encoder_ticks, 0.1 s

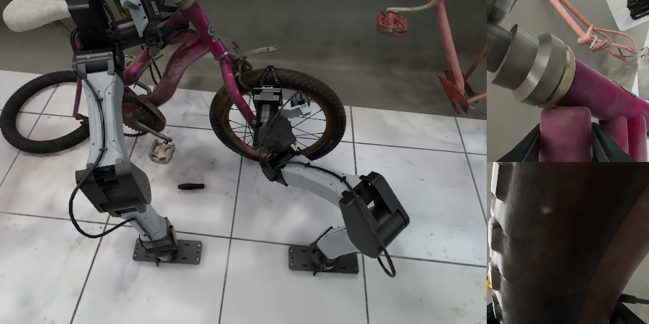R joints 43 81 46 57 45 65, 367 -49 374, 96 -7 27, 26 -16 -95, 57. L joints 15 92 107 -17 75 33, 395 164 510, 49 -87 -1, -75 -41 -52, 33. Camera -188 -11 918, 49 3 -87, 6 -100 0
2542,2966,2575,2700,2561,2790,57,2218,3092,3261,1860,2905,2424,33

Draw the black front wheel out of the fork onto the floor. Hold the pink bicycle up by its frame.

2550,2960,2569,2708,2565,2789,16,2209,3059,3210,1880,2879,2428,0
